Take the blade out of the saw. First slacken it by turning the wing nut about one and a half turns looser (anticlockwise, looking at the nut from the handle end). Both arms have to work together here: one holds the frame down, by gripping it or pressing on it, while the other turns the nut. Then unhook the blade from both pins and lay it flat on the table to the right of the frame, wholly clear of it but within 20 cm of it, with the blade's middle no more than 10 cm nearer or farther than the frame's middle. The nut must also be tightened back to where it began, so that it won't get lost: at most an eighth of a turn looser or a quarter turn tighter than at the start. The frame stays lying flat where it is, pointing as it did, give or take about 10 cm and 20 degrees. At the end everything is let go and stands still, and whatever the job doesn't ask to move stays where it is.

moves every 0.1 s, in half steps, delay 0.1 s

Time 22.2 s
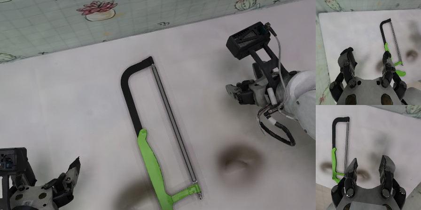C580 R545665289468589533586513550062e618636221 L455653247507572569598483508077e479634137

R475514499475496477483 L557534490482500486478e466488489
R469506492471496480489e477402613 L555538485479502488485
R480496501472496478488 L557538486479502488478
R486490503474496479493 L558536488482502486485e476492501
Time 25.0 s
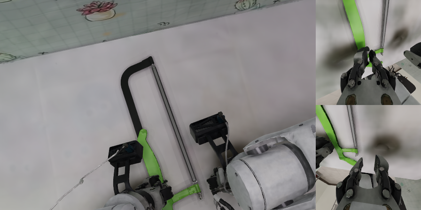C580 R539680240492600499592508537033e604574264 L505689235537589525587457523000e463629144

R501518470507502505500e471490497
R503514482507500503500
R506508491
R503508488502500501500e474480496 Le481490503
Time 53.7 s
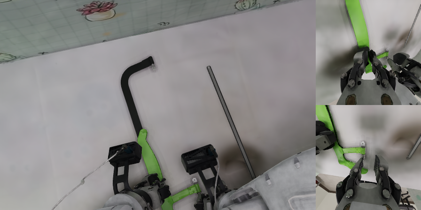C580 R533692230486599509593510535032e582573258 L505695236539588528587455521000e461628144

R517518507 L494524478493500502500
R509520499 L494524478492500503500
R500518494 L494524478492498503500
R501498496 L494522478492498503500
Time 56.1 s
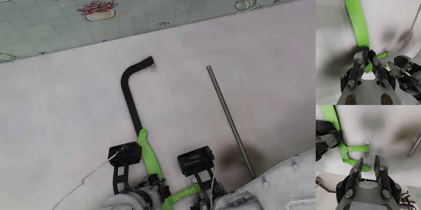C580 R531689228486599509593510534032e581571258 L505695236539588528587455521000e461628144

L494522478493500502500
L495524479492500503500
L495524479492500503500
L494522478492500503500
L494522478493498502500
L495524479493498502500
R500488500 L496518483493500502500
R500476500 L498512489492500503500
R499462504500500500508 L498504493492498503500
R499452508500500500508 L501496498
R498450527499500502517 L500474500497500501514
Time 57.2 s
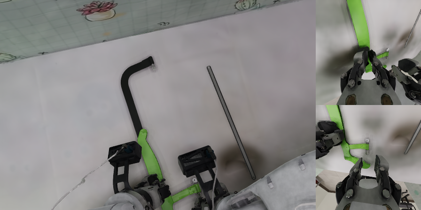C580 R531684229487599509593509535036e582566258 L504695235537589525587457523000e461628145

R497450546499500502513e521442502 L502450501500502500512
R497462557502500501518e516446498 L486436499503502499535
R500476556502500501512 L472438495503500499528
R501486546502502501506 L468448494502498501516
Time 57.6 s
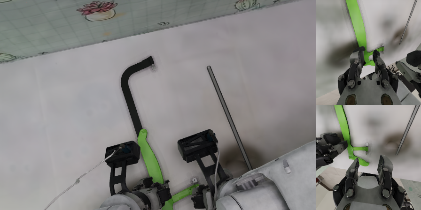C580 R531675236486599508593510536058e586557258 L503686234538589524587457523029e458626144

R503490537503502499508 L473460492500500500526
R502492527501500498507e498478493 L475470492500500500524e465472495
R501494524500500500505e497478492 L477476493500500500514e465470497
R500494522 L479482494
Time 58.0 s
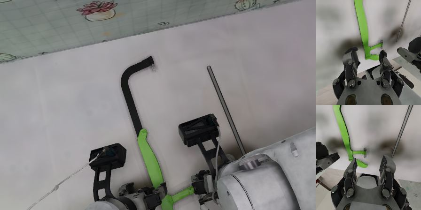C580 R531673242487599508593509535068e587554258 L498678232538589524587456523060e452621143

R500496517 L486484497
R501500509 L492490499
R501500509 L494492500502500501511
R502498511e494488493 L493490497502500501511e478480500
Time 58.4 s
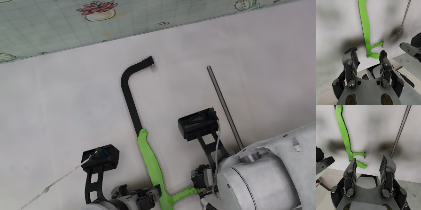C580 R531672245487599509593509536069e587552258 L495676232538589524587457523063e449619142

R501498513e494486493 L491488496500500500506e476476501
R501498513 L487490495
R500498511 L493490497
R500500506 L496494499
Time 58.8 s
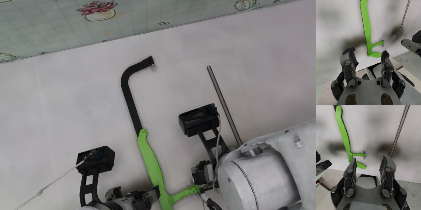C580 R531672246487599508593509535069e587550257 L493674231538589524587457523071e446616142

R500500504
hold
hold
hold
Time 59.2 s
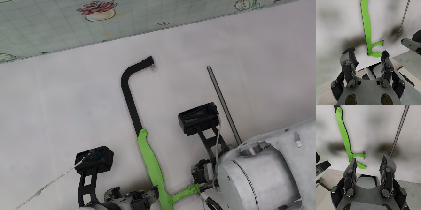C580 R531671247487599509593509536069e587550257 L493674231537589525587457523071e446615142

hold
hold
hold
hold
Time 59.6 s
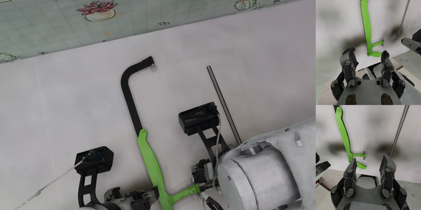C580 R531672247487599509593509536069e587550257 L493674231538589524587457523071e446615142

hold
hold
hold
hold
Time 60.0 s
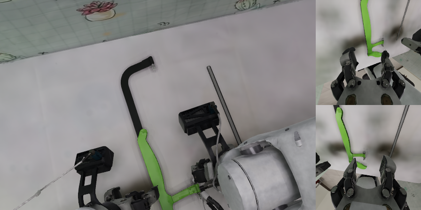C580 R531672247487599509593509535069e587550257 L493674231538589524587457523071e446615142

done
